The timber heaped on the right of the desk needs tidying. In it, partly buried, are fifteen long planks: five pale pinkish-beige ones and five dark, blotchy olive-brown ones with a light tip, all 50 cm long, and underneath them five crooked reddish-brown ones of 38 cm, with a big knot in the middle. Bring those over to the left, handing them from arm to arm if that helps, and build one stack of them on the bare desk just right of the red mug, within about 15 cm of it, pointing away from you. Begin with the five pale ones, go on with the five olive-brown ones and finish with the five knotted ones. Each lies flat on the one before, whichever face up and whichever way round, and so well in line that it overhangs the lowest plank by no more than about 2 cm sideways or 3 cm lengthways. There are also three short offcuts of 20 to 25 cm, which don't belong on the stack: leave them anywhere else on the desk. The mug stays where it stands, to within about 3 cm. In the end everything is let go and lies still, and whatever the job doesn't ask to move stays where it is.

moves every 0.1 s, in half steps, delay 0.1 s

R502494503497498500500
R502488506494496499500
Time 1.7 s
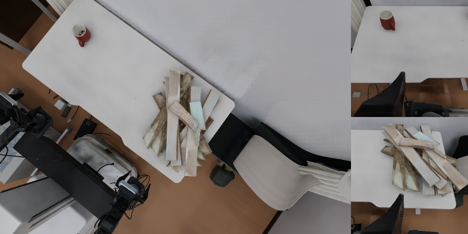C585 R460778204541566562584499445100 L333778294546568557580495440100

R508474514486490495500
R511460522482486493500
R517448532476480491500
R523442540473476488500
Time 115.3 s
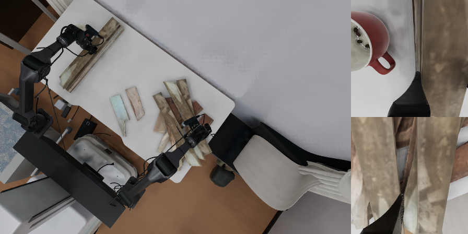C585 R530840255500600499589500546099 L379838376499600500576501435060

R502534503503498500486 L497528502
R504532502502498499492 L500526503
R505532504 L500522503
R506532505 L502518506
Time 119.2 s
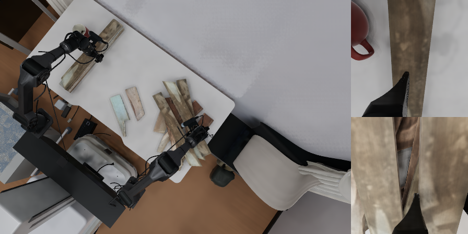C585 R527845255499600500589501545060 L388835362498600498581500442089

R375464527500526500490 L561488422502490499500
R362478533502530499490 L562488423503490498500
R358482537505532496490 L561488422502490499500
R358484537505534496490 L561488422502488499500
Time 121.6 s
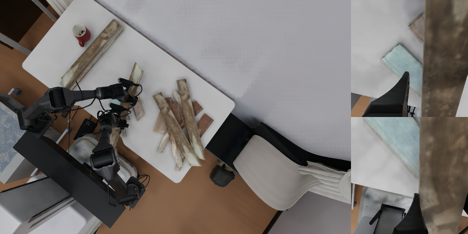C585 R420839271500600499595499468060 L431838303499600498595500467089

R499494506 L500508500
R500496503 L500506500
L500506500
L500506500
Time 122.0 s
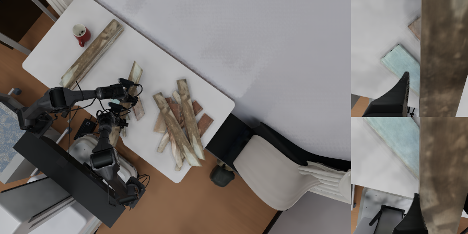C585 R420839272501600500595499469060 L431838303499600498595500468089

L500504500
hold
hold
hold
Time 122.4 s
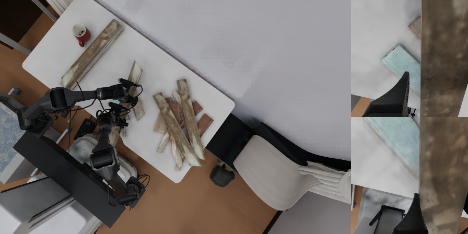C585 R420839272501600500595499469060 L431839303498600499594501467089

hold
L501500502499500498460
L501500502499500498460
L500500500500500500460
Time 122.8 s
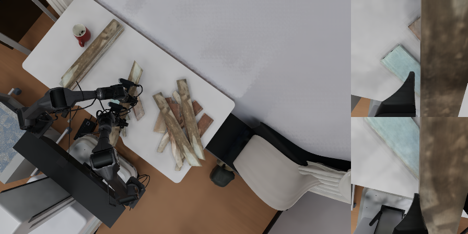C585 R420839272501600499595499468060 L431839303499600499594501467061

L500500500500500500460
L500500500500500500460
L500500500500500500460
hold
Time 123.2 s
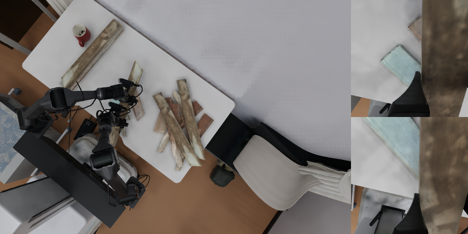C585 R420839272501600499595499468060 L431839303499600499594501467061

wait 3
R500500500500500500540
R500500500500500500540
R499500498498500501535
R502506493497500500515 L500496500
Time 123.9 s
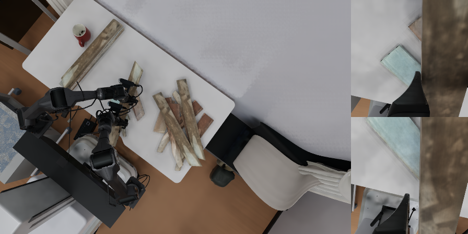C585 R419837273501600501595500468097 L431839303498600499594501467061

R502508493 L501494502
R502506493 L500494500
R502506493 L502494499
R502506493 L500496500
R502494493 L501496502
R505484494 L501496502
R524470485497496500500 L491494514499502498490
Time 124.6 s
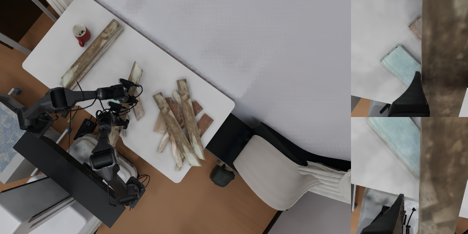C585 R420837273501600500595499469099 L431839303498600499594501467061

R542458479500490500500 L482494529499504498490
R578468467499482498500 L460492560500508500490
R604482455497478500500 L442490586502510499490
R624500449497472500500 L426488608502512499490
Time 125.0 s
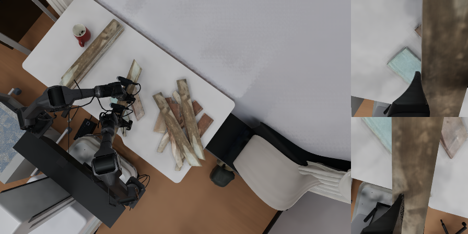C585 R430832268501600499597498477099 L425838310498600499593502463061

R633508447500468500500 L419486618502516499490
R634512449503466500500 L415486624502518499490
R636512451504464499500 L415486624503518500490
R634512452503464498500 L414486622503518500490
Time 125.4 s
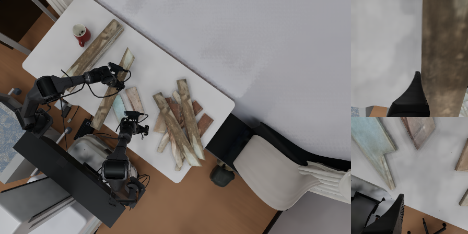C585 R452834258501600497600499495099 L412836329498600498590501457061

R636512451503464498500 L414486622503518500490
R636512451503464498500 L411488622503520500490
R637512449503464498500 L410490623503520500490
R636514448503464498500 L414492625503520500490
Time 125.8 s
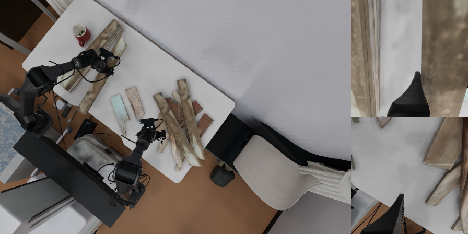C585 R475835250501600498599499514099 L398835349499600499586501449061

R635518446502464499500 L414496625503518500490
R636518448502464499500 L414504615500518503490
R640514453502464499500 L414512605497516502490
R629512455502468499500 L431512582497514502490
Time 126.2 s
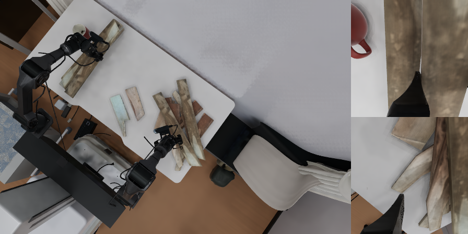C585 R497838241501600499594499533099 L385833370500600502581501441061

R618512457502470499500 L447510560497512502490
R584510465500478500500 L468508531496506501490
R560508473498482501500 L490508510496504501490
R530504487498490501500 L497508500
